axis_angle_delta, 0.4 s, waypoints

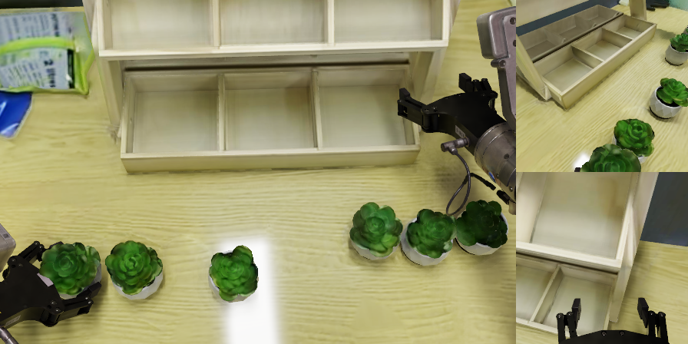R 460 -217 149, 80 15 -58, 17 -99 -2, 71. L 307 242 72, 47 -59 -65, -78 -63 1, 64. Camera 117 36 832, 36 -4 -93, -11 -99 0

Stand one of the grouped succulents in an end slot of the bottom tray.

left position: 6.4 -3.4 5.0; rotation: 0.02 -0.10 1.00 8.1; gripper: 2.3
